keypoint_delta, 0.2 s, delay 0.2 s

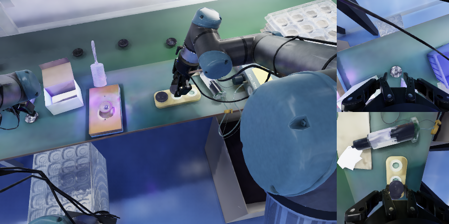R 1 697 506, -29 95 -7, 22 0 -98, 49. L -559 700 417, 1 99 12, -100 0 10, 56. Camera 751, -3 86 50, 100 4 0

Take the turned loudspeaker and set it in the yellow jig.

R503509501508500462491500538 L499502501524501497477501502
